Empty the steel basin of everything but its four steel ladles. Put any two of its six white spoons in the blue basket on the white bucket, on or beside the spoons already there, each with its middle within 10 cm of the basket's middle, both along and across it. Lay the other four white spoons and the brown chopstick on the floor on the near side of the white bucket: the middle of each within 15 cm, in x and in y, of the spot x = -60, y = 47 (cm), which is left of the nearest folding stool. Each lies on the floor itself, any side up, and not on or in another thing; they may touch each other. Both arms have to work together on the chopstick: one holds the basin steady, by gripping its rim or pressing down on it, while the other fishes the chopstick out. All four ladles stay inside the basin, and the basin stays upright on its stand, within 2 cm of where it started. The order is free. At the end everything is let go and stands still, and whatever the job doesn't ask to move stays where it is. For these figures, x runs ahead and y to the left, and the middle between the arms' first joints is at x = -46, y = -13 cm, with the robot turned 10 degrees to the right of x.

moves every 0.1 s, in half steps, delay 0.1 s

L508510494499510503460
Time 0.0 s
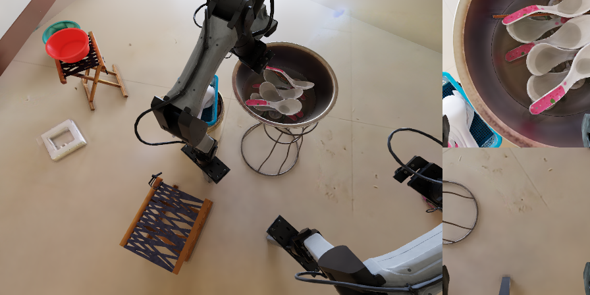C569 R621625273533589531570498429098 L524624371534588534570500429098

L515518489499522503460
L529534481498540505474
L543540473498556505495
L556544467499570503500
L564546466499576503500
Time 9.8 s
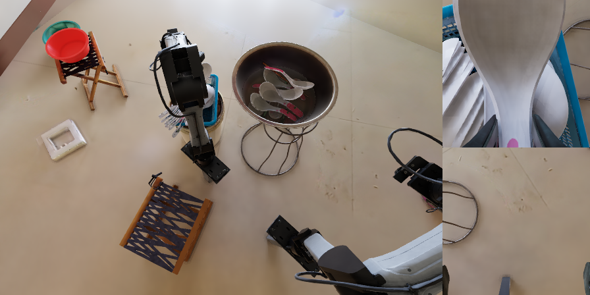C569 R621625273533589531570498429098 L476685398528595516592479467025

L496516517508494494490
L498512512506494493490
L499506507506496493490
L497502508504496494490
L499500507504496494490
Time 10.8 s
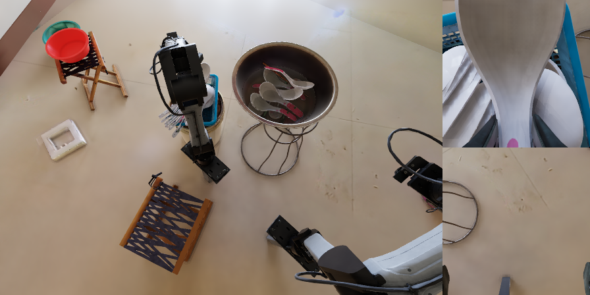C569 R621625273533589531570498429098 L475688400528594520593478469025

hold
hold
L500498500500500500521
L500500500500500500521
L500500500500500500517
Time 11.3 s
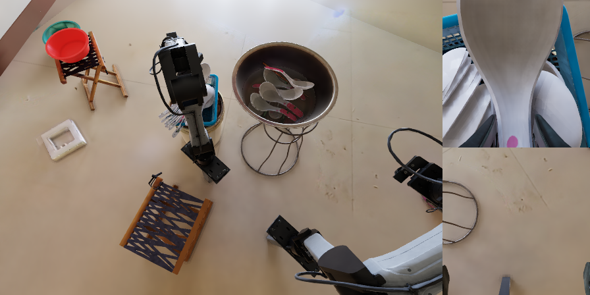C569 R621625273533589531570498429098 L475688400530593520592477469044

hold
hold
hold
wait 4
L494474501
L488448503
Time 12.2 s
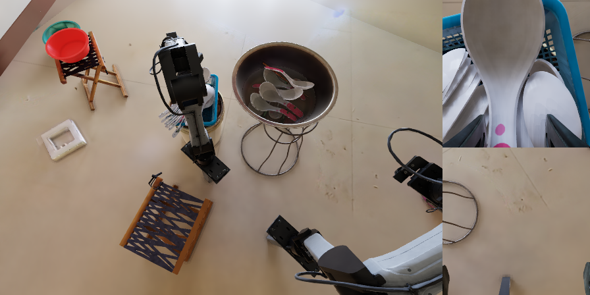C569 R621625273533589531570498429098 L475688400530593520592477469044

L494408502503514503509
L505378502507528506509
L536372489510550509505
L565374474513564510500
L594384466513576510500
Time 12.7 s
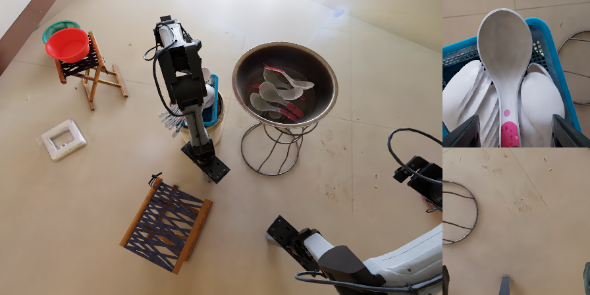C569 R621625273533589531570498429098 L476670403530593520587482455053

L608392462515580509500
L611400465515580509500
L613404464517578508500
L618412466518576507500
L618422466520576507500
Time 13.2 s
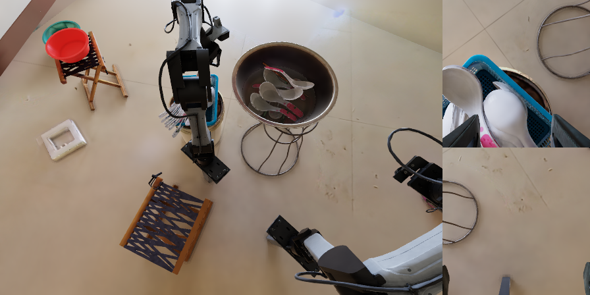C569 R621625273533589531570498429098 L498653401534593514556492418053

L619438468519576505500
L619450473519574503500
L623468477518574501500
L627484480517574499500
L630494483516576497500
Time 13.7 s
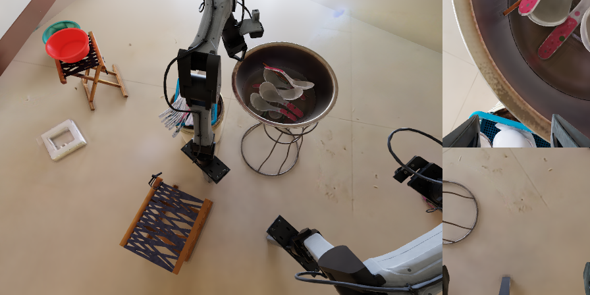C569 R621625273533589531570498429098 L521644398538592509517503401053

L633496486517576495500
L627498487518572492500
L617498484516566491500
L595496487514554492500
L577492491514546492500
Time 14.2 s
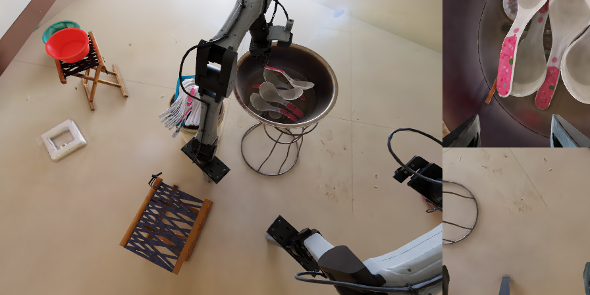C569 R621625273533589531570498429098 L545646397542591500474512404053

L554494488508534494500
L542492486507528495500
L529492485503520497500
L519492488501514497500
L512492486501510497500
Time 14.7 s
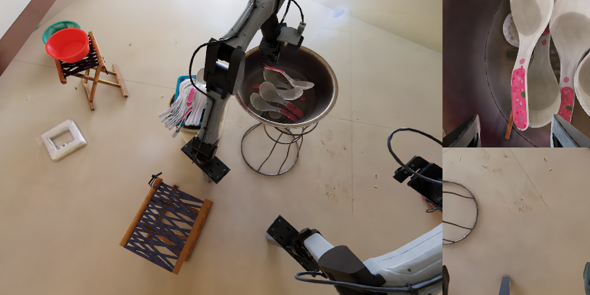C569 R621625273533589531570498429098 L554646398544590497458518411053

L510492487501508497500
L510492487499506498500
L510492487499506498500
L509492490499506498500
L506496493
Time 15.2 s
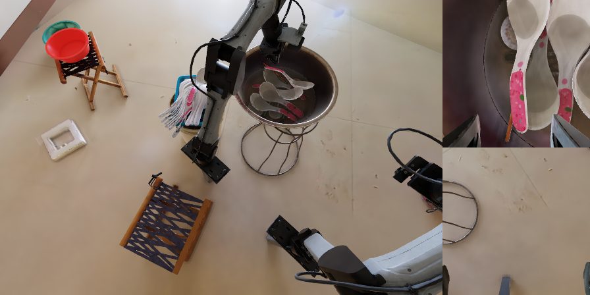C569 R621625273533589531570498429098 L555646397544590497456518412053

L503498497
hold
hold
hold
hold
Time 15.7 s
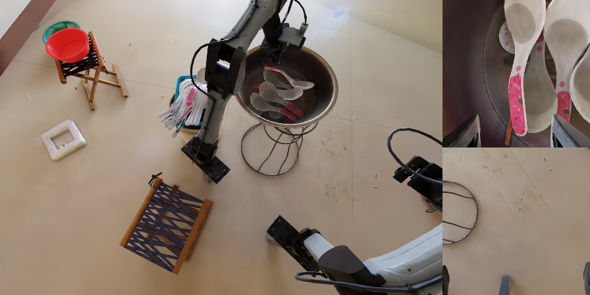C569 R621625273533589531570498429098 L555645396544590495455518412053

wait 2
L510524502499498507492
L520546507495498513492
L531576506491496519495
L531596511491494524500
L521588508494492522500
